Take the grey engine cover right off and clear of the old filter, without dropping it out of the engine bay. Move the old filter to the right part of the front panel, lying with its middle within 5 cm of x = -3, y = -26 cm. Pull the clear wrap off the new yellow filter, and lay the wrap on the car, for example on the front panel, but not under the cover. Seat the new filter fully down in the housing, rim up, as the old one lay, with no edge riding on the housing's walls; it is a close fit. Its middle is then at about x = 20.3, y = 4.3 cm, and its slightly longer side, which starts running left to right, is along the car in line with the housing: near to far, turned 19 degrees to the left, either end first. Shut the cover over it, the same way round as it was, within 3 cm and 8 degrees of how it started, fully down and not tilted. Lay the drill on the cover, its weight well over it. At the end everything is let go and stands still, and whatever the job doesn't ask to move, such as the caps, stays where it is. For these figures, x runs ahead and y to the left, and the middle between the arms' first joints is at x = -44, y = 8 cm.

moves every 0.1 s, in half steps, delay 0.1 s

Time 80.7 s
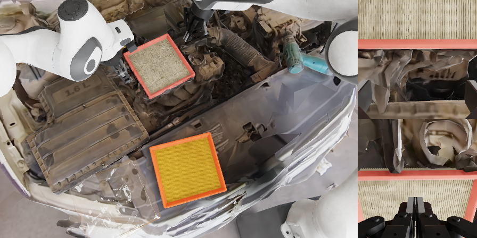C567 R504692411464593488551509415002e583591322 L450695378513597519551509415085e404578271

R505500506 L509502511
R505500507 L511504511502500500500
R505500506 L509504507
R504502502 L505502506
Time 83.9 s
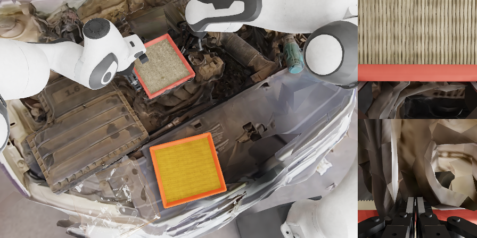C567 R501714412464593489552510415002e579602328 L454717383512598518552510415085e408591284

R478474482 L519470506
R480460482 L521456504
R482444482 L524436499
R482438480 L524430497
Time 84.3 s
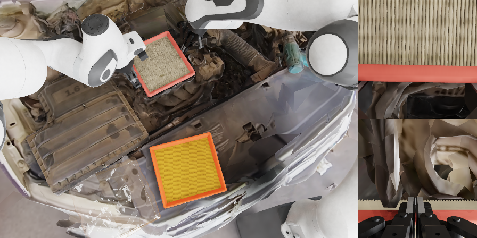C567 R501705411464593490552510415002e580598326 L454709383511598519552511415085e408588281

R480460482 L522454500
R478484482 L520482502
R478504486 L521500504
R479502488 L521496506
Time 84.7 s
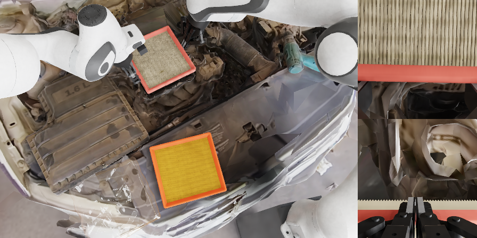C567 R501703410464593489552510415002e580595324 L454706383511598518552510415085e408586279

R477494491 L521488508
R477494489 L521490506
R479494488 L521492504
R479494488 L521492504
R498490478 L542486493502500498500
R518486468501500506499 L562482483504500498500
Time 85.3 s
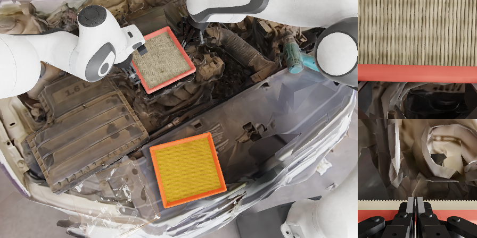C567 R503702409464593489552510415002e583592322 L457705382511598519552510415085e409585278

R539480457503500506499 L581476473506500499500
R541478453503500508499 L581476473508502499500
R537480452501498506499 L577478473506500499500
R516486466501498506499 L557484486
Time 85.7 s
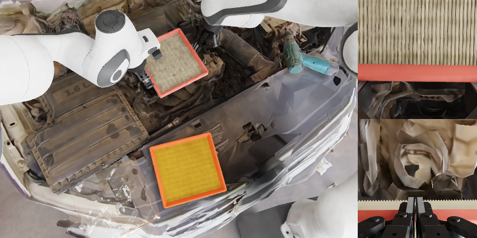C567 R516699403463592492551513415002e588585317 L470702375509597521552513416085e414582276

R518486466 L560482483506500499500
R524484461501500506499 L564480481506502499500
R543480453501500506499 L583476470508502499500
R524484465 L564480483506502497500
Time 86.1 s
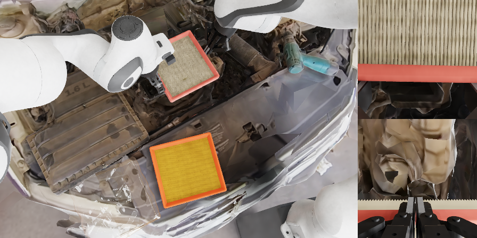C567 R527696398462592494551515415002e592579311 L480700370508597523552516416085e419581273

R514488468501498506499 L557486484506500497500
R520490464503498506499 L562488481506500499500
R547488452503498506499 L587484470508502499500
R526490463 L568482480506502497500
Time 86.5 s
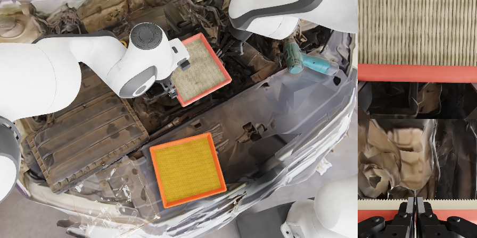C567 R538695392461592496552518416002e595573304 L491698364506596526552519417085e424580271

R513492468501500506499 L555488486506502497500
R518496466501498506499 L559492485506500499500
R547496452501498506499 L587490470506500499500
R528494465 L570490480
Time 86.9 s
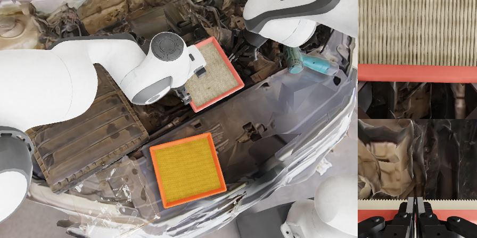C567 R546695387459591498551521417002e597569298 L500698359505596527552521417085e428579269

R516496468501500506499 L551494490506502497500
R522498465 L557500487506502497500
R549504452501498506499 L585500472506500497500
R528500465 L566494482
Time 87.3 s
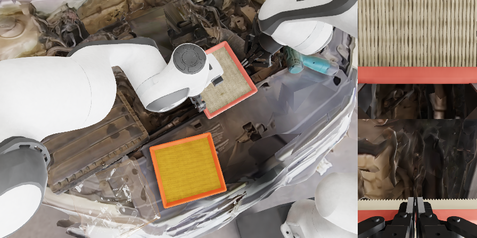C567 R556695382458591500551523417002e598566292 L511699354504596529551523417085e433580268

R519502472501498506499 L553494490506500499500
R522504467 L557502487506502499500
R547510454500498504499 L583506472508500499500
R528506465 L564498483
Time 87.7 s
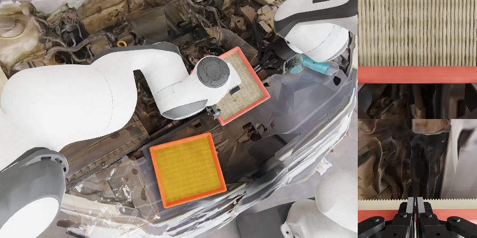C567 R567696377457590501551525418002e598564287 L521701348502595532551526418085e439582267

R519502472501498506499 L553496490
R524504467501498506499 L557500489504502498500
R547510454501498506499 L582506475506502497500
R526508465499498506499 L562502483
